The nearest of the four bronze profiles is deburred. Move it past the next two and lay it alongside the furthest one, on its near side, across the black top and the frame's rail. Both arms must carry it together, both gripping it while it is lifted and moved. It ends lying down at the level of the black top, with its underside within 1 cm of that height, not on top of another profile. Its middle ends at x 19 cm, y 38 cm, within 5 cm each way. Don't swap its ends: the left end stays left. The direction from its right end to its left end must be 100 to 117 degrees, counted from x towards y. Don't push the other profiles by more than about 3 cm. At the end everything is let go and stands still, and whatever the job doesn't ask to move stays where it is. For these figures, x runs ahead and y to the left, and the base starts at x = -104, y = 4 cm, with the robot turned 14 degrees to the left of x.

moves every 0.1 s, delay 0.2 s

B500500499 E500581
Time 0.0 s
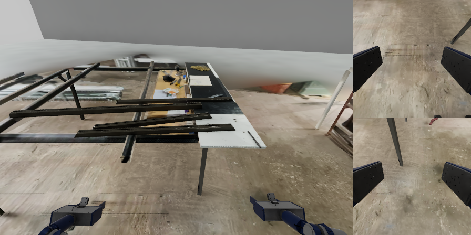C531 R602687371502566575600498499087e602638241 L404691367499569573600502499087e399639239 E500533

E500581
E500537
E500505
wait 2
R497497497499498499500 L501497497499502501500
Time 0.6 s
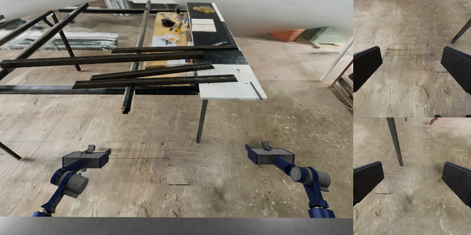C547 R602683370502566575600498499087e602635239 L404688365499569573600502499087e398635237 E500548

R494494494498496498500 L501494495498504502500
R488488488496491496500 L502487489496509504500
R483484483494487494500 L504482483495512505500
R476477477492483492500 L505476477493517507500
R471473472491479491500 L506472472491520509500
R467469466489476490494 L506466468489523510494
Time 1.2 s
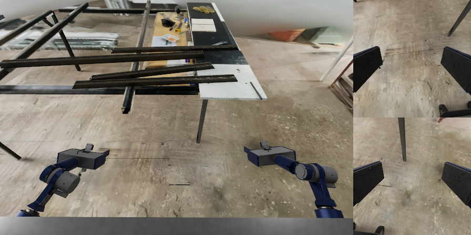C547 R595678363496572570599491515087e607634240 L405681360505573568598508484087e388633238 E500548

R464464464488474488494 L507462465488526511494
R461461461487471487495 L508459463487528512495
R459460460486470487500 L508457462487529513500
R459458460487470486495 L507455462488530513500
R459458460487470487500 L507456461487530513500
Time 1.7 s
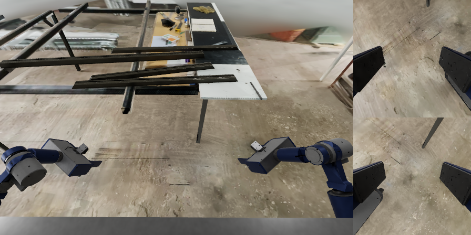C547 R575660344484588545576482562081e617628255 L410662341516588544577517438080e364621251 E500548

R460459462487471488495 L507457463488528512494
R461460464488472488500 L506458466489527511494
R465464468490475489500 L506463470490524510500
R468468470490477490500 L506465473491522510500
R473474475492481492500 L506471478492518508500
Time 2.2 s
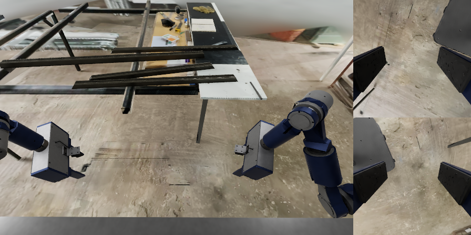C547 R555640323490598515529489595075e605615286 L414641321510598514531510406075e357604277 E500548

R478479480494485494500 L504477482494515506500
R486486487495490496495e487480516 L503485488496510504500
R491491492497493498495e498482514 L502490493498506502500
R497496497499497499500 L501495497
R499499499
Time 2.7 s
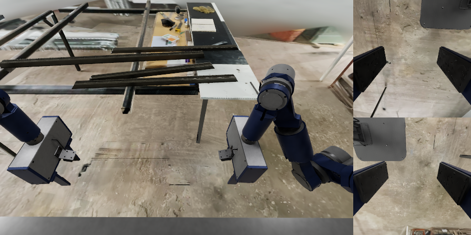C547 R543629311499600500500500600073e589604299 L416628310501600501503501400075e363595292 E500548

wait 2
B505500500
B510499500
B515499501
B518498501
B519498501
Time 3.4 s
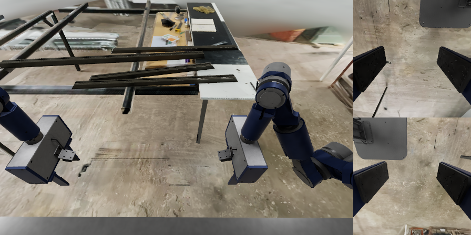C547 R543628311500600500499500600072e589602300 L416628310500600500502500400075e363594293 E500548

B519498501
B519498501
B519498501
B519498501
B518498501
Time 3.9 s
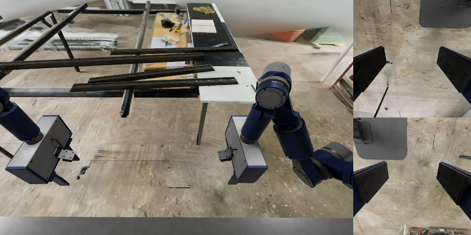C547 R543628311500600500499500600072e589602300 L416628310500600500502500400075e363594293 E500548

B518497501
B518497501
B519497501
B519498501
B519498501
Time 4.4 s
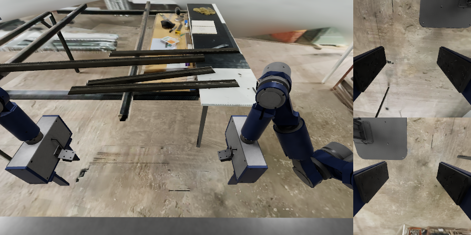C547 R543628311500600500499500600072e589602300 L416628310500600500502500400075e363594293 E500548

B519498501
B519498502
B519498502
B519498501
B519497501
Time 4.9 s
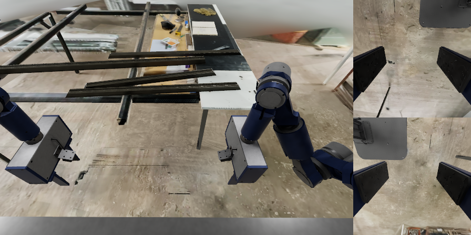C547 R543628311500600500499500600072e590602300 L416628310500600500502500400075e363594293 E500548

B519497501
B519497501
B519498501
B519498502
B519498502
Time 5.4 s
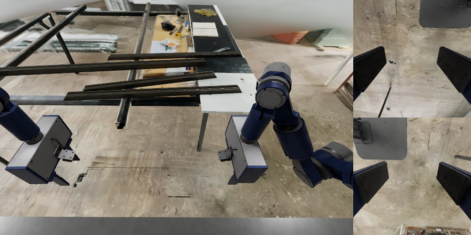C547 R543628311500600500499500600072e589602300 L416628310500600500502500400075e363594293 E500548

B519498501
B519497501
B519497501
B519497501
B519498501
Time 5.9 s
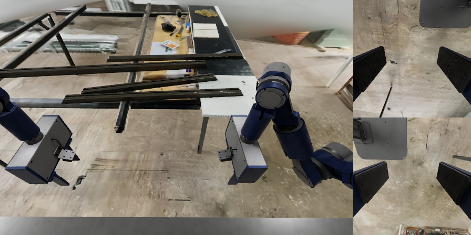C547 R543628311500600500499500600072e589602300 L416628310500600500502500400075e363594293 E500548

B519498502
B518498502
B518498501
B518498501
B519498501
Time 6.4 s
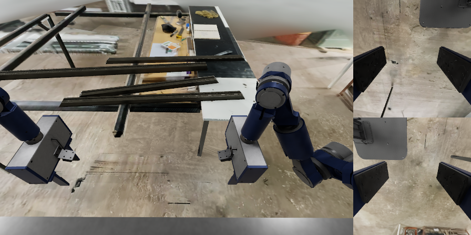C547 R543628311500600500499500600072e589602300 L416628310500600500502500400075e363594293 E500548

B519497501
B519497502
B519497502
B519498501
B519498501
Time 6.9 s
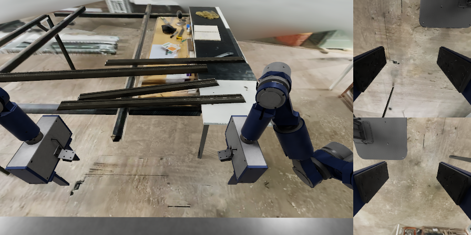C547 R543628311500600500499500600072e589602300 L416628310500600500502500400075e363594293 E500548

B519498501
B519498501
B519497502
B519497501
B519497501
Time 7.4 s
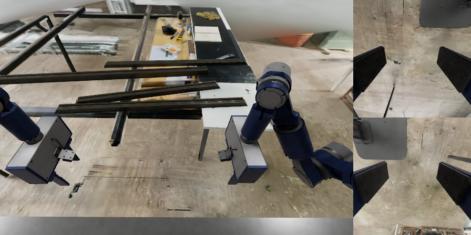C547 R543628311500600500499500600072e589602300 L416628310500600500502500400075e363594293 E500548

B519498501
B519498501
B519498501
B519498502
B519498502
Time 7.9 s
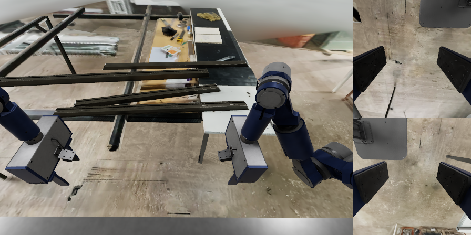C547 R543628311500600500499500600072e589602300 L416628310500600500502500400075e363594293 E500548

B519498502
B518497501
B518497501
B518497501
B519498501
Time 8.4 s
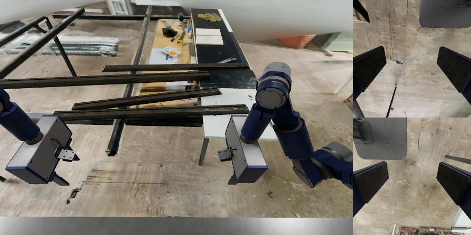C547 R543628311500600500499500600072e589602300 L416628310500600500502500400075e363594293 E500548

B519498501
B519498501
B519498502
B519498502
B519497502
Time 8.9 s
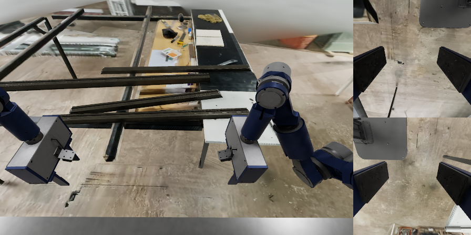C547 R543628311500600500499500600072e589602300 L416628310500600500502500400075e363594293 E500548

B519497501
B519497501
B519498501
B519498501
B519498501
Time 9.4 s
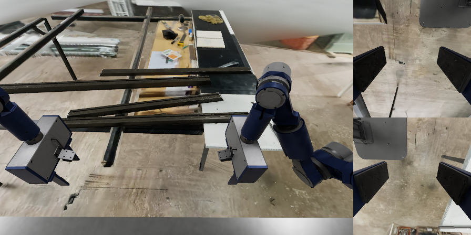C547 R543628311500600500499500600072e589602300 L416628310500600500502500400075e363594293 E500548

B519498501
B519497502
B519497502
B519497501
B519498501
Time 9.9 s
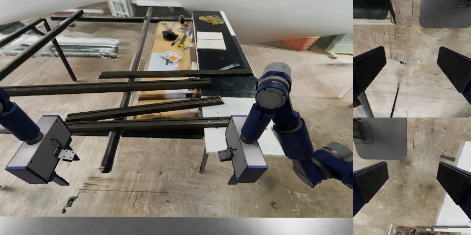C547 R543628311500600500499500600072e589602300 L416628310500600500502500400075e363594293 E500548

B519498501
B518498501
B518498501
B518498502
B519498502
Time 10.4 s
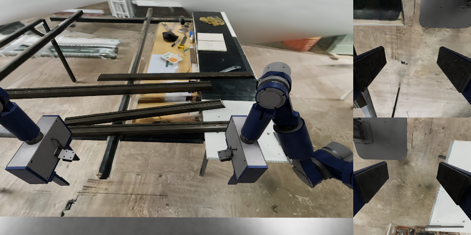C547 R543628311500600500499500600072e589602300 L416628310500600500502500400075e363594293 E500548

B519497501
B519497501
B519497501
B519498501
B519498501
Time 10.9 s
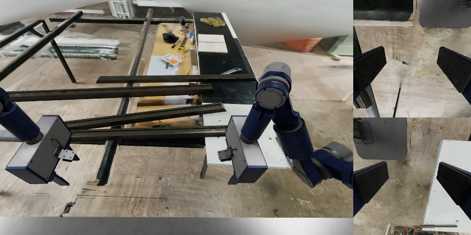C548 R543628311500600500499500600072e589602300 L416628310500600500502500400075e363594293 E500548

B519498502
B519498502
B519497502
B519497501
B519497501
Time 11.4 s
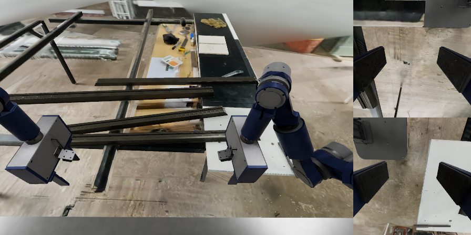C548 R543628311500600500499500600072e589602300 L416628310500600500502500400075e363594293 E500548

B519498501
B519498501
B519498501
B519498501
B518498502
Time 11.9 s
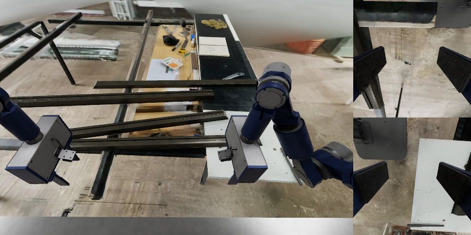C548 R543628311500600500499500600072e589602300 L416628310500600500502500400075e363594293 E500548

B518498502
B518497502
B519497501
B519497501
B519498501
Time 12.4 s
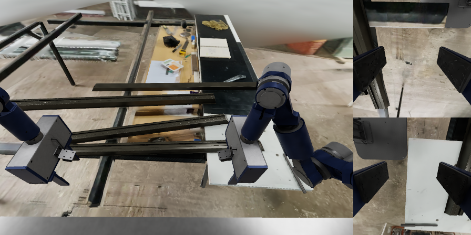C548 R543628311500600500499500600072e589602300 L416628310500600500502500400075e363594293 E500548

B519498501
B519498501
B519498501
B519497502
B519497501
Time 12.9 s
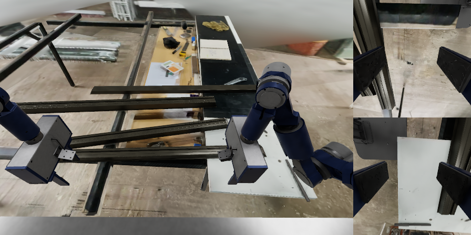C548 R543628311500600500499500600072e589602300 L416628310500600500502500400075e363594293 E500548

B519497501
B519498501
B519498502
B519498502
B519498501
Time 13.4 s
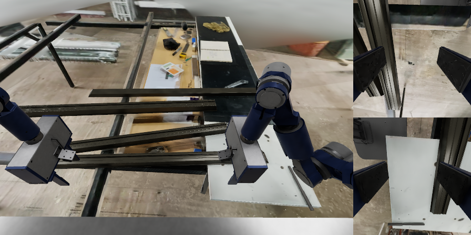C548 R543628311500600500499500600072e589602300 L416628310500600500502500400075e363594293 E500548

B519498501
B519498501
B518497501
B518497501
B518497502
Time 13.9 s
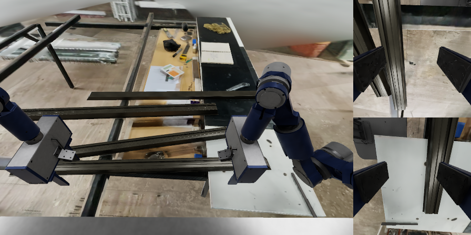C548 R543628311500600500499500600072e589602300 L416628310500600500502500400075e363594293 E500548

B519498502
B519498501
B519498501
B519498501
B519498501
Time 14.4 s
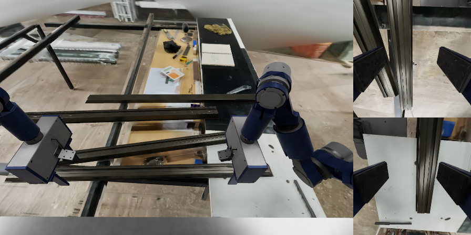C548 R543628311500600500499500600072e589602300 L416628310500600500502500400075e363594293 E500548

B519497501
B519497501
B519497502
B514498501
B509499501
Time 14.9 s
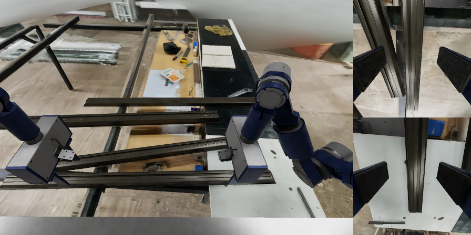C548 R543628311500600500499500600072e589602300 L416628310500600500502500400075e363594293 E500548

hold
hold
hold
hold
R500504499500500500492 L500504498500500500482
R500508499500499500492 L500509496500500500482
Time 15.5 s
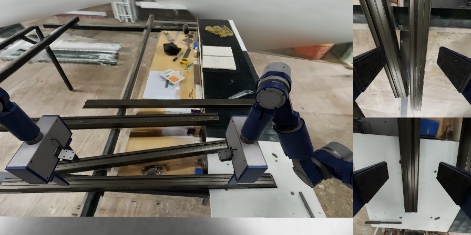C548 R543628311500600500499500600072e590603300 L416628310500600500502500400075e363594293 E500548

R500512497 L500513493500499501492
R500515496e514501499 L500515491
R500517497500499500500e517500499 L500518492
R501518498 L500519494
R501519499 L499519497
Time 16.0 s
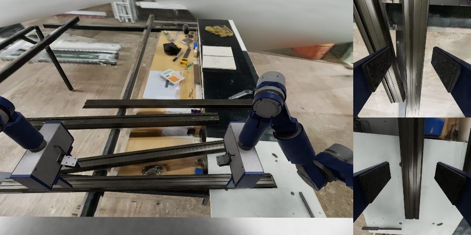C548 R542634309500600500498500600065e593604299 L416633308499600501503501400057e363598290 E500548

R501519499 L499519499
R501516499 L500516499
R501513500 L500514499
R500509500e505500499 L500510500
R500506500 L500506500
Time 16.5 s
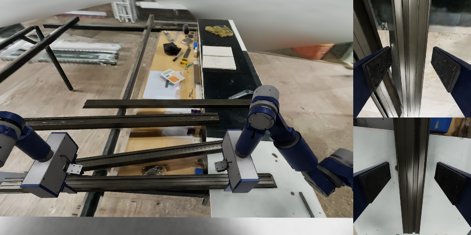C548 R542642310499600500497500600065e598607296 L417642306500600501503501400057e362603284 E500548

R500503500500500499464 L500503500500499500472
R500501500500500499464 L500501500500500500472
R500500500500500500485 L500500500500500500489
R500500500500500500489 L499500500499500500489
R500500500500500500489 L499500500500500500489
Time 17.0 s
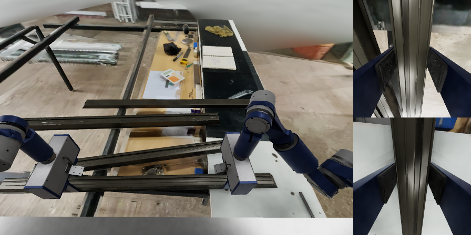C548 R543645309500600500497500600040e599607296 L417644307500600501503501400040e362604282 E500548

R500499500500500500489
hold
hold
hold
hold
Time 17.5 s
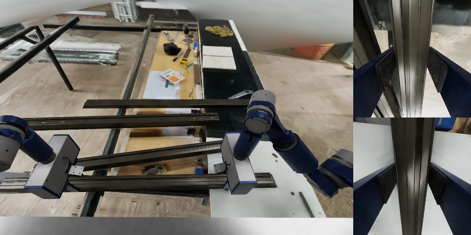C548 R542645310500600500497500600040e599607296 L416644307500600501503501400041e362604283 E500548

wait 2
R500496500 L500495500
R501491500 L500490500
R501483500 L500483499
R500476501 L500476500
R501474505 L501474505
R503474509 L502473510
R506480518e508479514 L506479519
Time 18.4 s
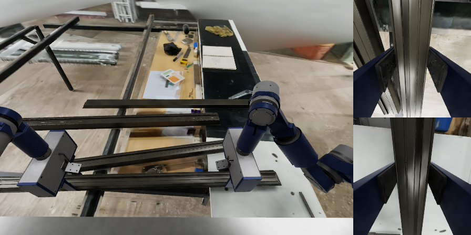C548 R543638309501600499497501600040e597604299 L417637306500600500503500400041e363601287 E500548

R509487525e516478513 L510486527
R514493534 L513493536
R516498540 L516497542
R519499547 L518499548500501500490
R521499551 L520499552
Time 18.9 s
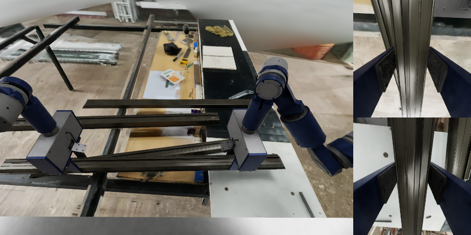C548 R547630322501600499497501600040e601594305 L421630319499600500503500400041e370594297 E500548

R522499553500500500490 L522498556
R522499554 L522498557
R521499553501500500490 L522498556
R520499552 L521498555
R519499548500500500490 L520497550501501500490
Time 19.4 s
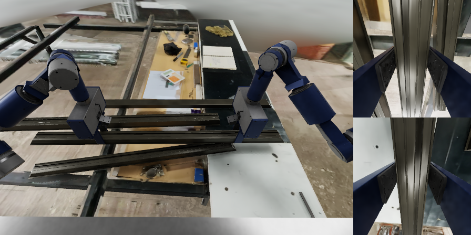C548 R558631349500600499498501600040e606584309 L432630348499600499502500400041e384586308 E500548

R518498544 L518497545
R514498536 L515497537
R511498529501501500490 L512497531
R508499520 L509498521
R505499512 L506498514
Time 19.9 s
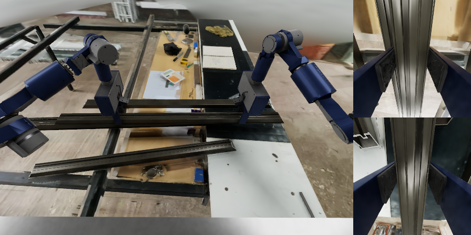C548 R568631372501600499499501600040e603573313 L442631371499600500501500400041e401574316 E500548

R502499506 L502499506
R501500502 L500499502e505502500
Le504503499
hold
hold
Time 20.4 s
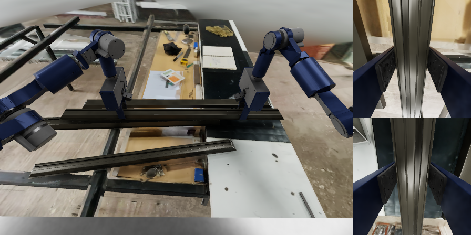C548 R570631376501600500499500600040e601569315 L444630376499600500501500400041e408570317 E500548

hold
B505499500
B510499500
B515499500
B518500500
B519500500
B519500500
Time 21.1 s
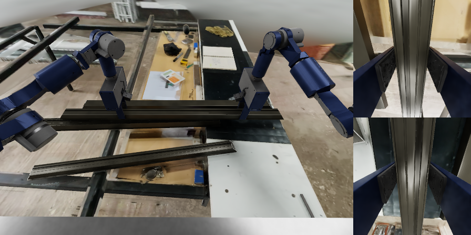C548 R569631376501600500499500600040e601569315 L443630376499600500501500400040e408570317 E500548

B519500500
B519500500
B519501500
B519501500
B519501500
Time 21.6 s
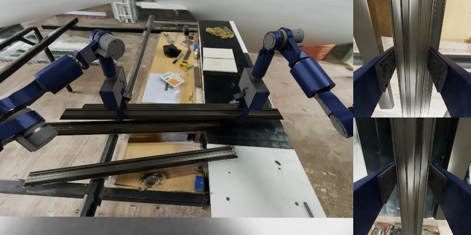C548 R569631376501600500499500600040e601569315 L443630376499600500501500400040e408570317 E500548

B519501500
B519500500
B519500500
B514500500
B509501500
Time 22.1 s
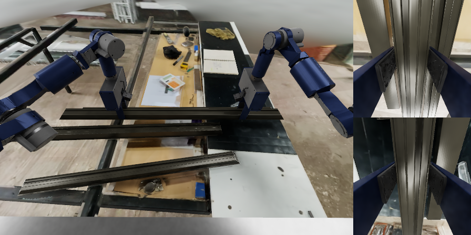C548 R569631376501600500499500600040e601569314 L443630376499600500501500400040e408570317 E500548

hold
hold
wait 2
R500502500 L500502499
R500505499 L500505498
R500510498 L500510496
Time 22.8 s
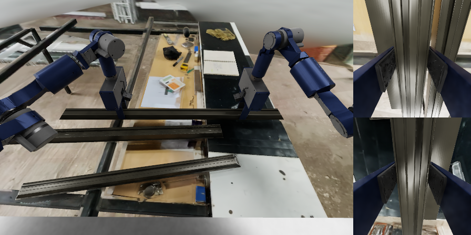C548 R569631376501600500499500600040e601569314 L443630376499600500501500400040e408571317 E500548

R499513498 L500513495
R499514499 L501514497
R500513500 L500514499e504512497
R500512500 L500512499e505512497
R500512499 L500511499
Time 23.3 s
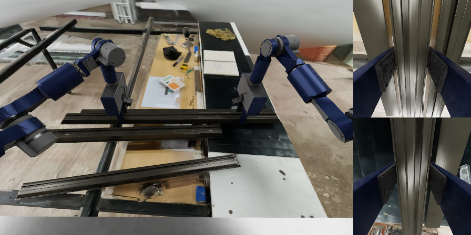C548 R569637375501600500498500600040e601573314 L443636374499600500502500400040e407575316 E500548

R500510499 L500510500
R500509499 L500510500
R500509500 L500508500
R500508500 L500508500
R500506500 L500506500
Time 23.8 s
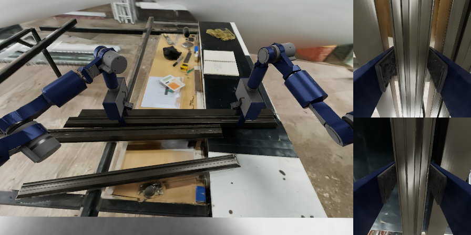C548 R569642375501600500498500600040e601575313 L443642374499600500502500400040e407579315 E500548

R500505500 L500505500
R500504500 L500504500
R499503500 L501503500
hold
hold
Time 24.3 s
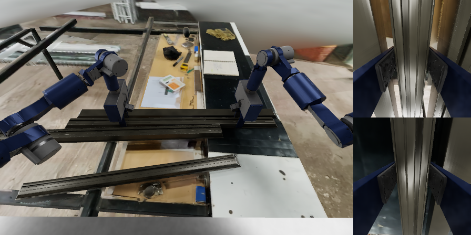C548 R569644375501600500498500600040e601576313 L443644374499600500502500400040e407580315 E500548

hold
hold
R500500500500499500514 L500500500500500500514
R500500500500499500510 L500500500500500500510
hold
hold
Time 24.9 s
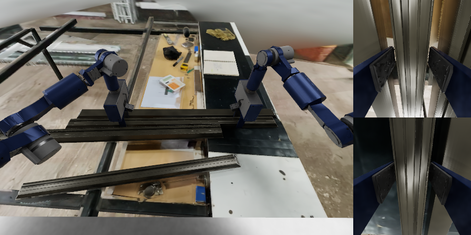C548 R569644376501600500498500600049e601576313 L443644374499600500501500400049e407580315 E500548

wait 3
R500495500 L500495500
R500490500 L500490500
R500481500 L500481500
R500473500 L500473500
R500467499 L500467499
R501464497 L500464498
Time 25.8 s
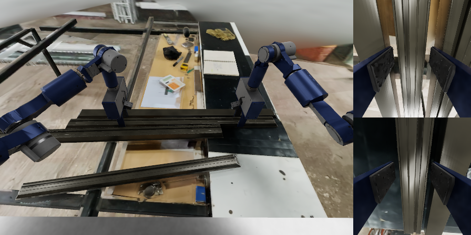C548 R569639375501600500498500600051e601574313 L442639374498600500501500400051e407578315 E500548

R501466488500500500508 L500466488500500499508
R501469479500500500508 L501469478500500499508e498506498
R501478469500500500522 L501479468500500500522e499518495
R501487463500500500519 L500487463500500500519
R502496462500500500515 L500495463499500500515
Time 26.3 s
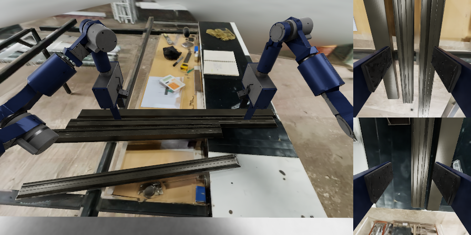C548 R569621369501600501498500600065e605570314 L443621368500600501502501400065e406575316 E500548

R502499465500500500510 L500500464499500500509
R502501474 L500501474
R501501483 L500501483
R501500492 L500501492
L500501498
